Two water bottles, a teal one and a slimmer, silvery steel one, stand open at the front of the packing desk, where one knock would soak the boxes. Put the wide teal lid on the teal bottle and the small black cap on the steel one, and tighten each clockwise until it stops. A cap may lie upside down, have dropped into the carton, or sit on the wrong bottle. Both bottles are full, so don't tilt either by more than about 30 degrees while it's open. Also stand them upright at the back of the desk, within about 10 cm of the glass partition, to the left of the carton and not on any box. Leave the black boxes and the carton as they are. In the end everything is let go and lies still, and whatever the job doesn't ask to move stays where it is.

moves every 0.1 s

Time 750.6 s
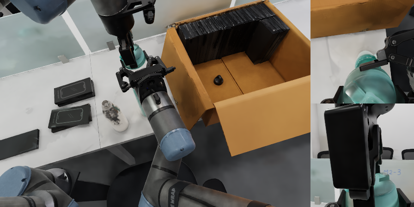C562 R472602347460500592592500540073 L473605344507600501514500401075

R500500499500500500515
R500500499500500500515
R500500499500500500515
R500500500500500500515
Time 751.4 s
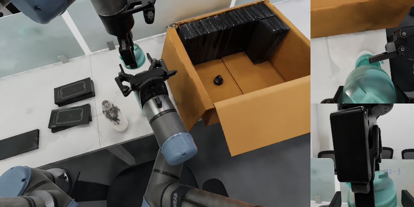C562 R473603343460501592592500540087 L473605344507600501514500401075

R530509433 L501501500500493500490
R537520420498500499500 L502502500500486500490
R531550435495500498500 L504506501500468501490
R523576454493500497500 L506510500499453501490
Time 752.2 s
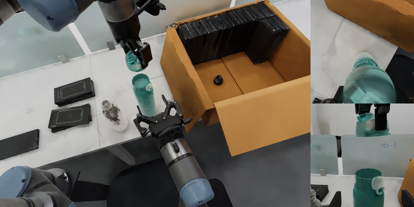C562 R482629323460510591592500540087 L475608344504600504569500428075

R500584504492500497500 L515523500498398501490
R501566504494500497500 L515524500498393500490
R501543503496500498500 L516525500498388500490
R501526502 L517526500498383500490
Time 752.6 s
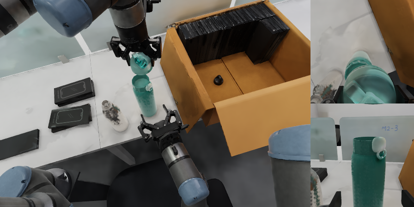C562 R482649323461517590592500540087 L478613344500600503600500496075

R501514501 L518526500498378499490
R501507501 L519527500498373499490
R501504501 L519526500498375498490
R501502501 L519526500498377498490
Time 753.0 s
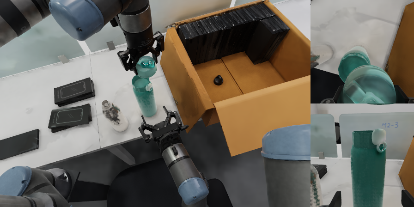C562 R482652324461518590592500540087 L481617344499600502579500561075

L517523500498390498490
L515521500499403498490
L512518499499423498490
L509514499499443499490
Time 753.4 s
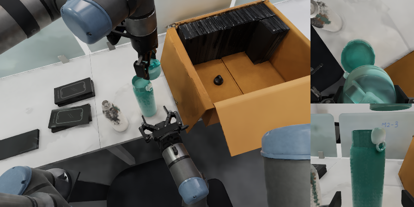C562 R482652324461518590592500540087 L484621344500600501530499595075

L506510499499463499490
L503506500499480500490
L501504500499490500490
L501503500499496500490
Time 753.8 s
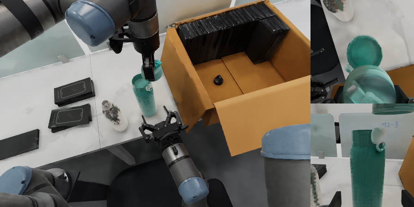C562 R482652324461518590592500540087 L485622344500600500500500600075

L500502500
hold
hold
hold
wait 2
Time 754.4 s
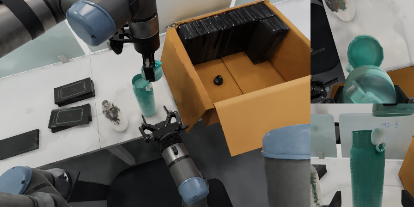C562 R482652324461518590592500540087 L485623344500600499498501600075

hold
R496502507 L492501499
R493503513 L485502498
R485507531 L470505497501499500490
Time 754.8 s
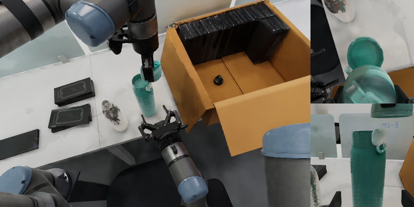C562 R481652325461518590592500540087 L483624344500600499499501600075

R479511546 L459507496
R475513556 L463512496
R473514562 L472517497
R476512555 L483520498
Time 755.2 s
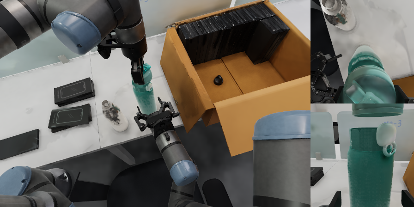C562 R476654337461518590592500540087 L475626343500600500498500600075

R480510547 L491522499
R487507532 L495525499
R492505520 L497527499
R496504511 L499525499
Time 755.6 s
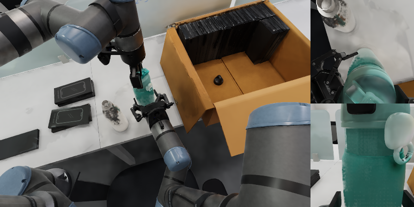C562 R472656346461518590592500540087 L473632343500600500498500600075

R498503506 L499523500
R499503503 L500517500
R500502502 L500511500
R500501500500500500460 L500506500
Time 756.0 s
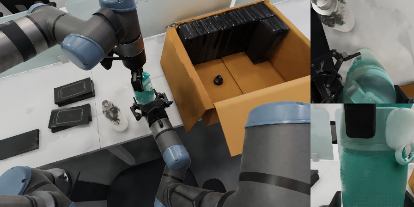C562 R472657347461518590592500540087 L473636343500600500498500600075

R500500500500500500460 L500503500
R500500499500500500460
hold
R500500499500500500460 L500501500500509500490
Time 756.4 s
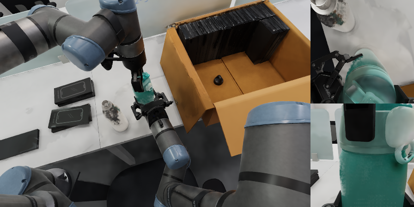C562 R472657347461518590592500540079 L473637343500600500498500600075

R500500499500500500460 L500500500500518500490
R500500499500500500460 L500500500500536500490
L500500500500552500490
L500499500500565500490
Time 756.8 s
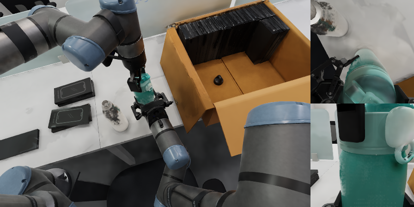C562 R472657347461518590592500540078 L473637343500600500523500597075

L500499500500573500490
L500499500500577500490
L500498500500579500490
L500498500500572500490
